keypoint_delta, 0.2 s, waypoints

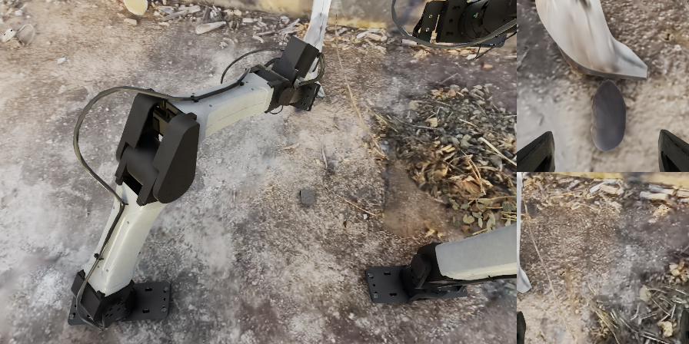R 365 325 482, 5 68 73, 100 0 -7, 98. L 109 517 515, 34 67 66, 89 0 -46, 66. Camera 617, 0 89 46, 100 1 0

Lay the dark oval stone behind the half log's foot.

R500500500496500500504500499 L493469481502503498494502501
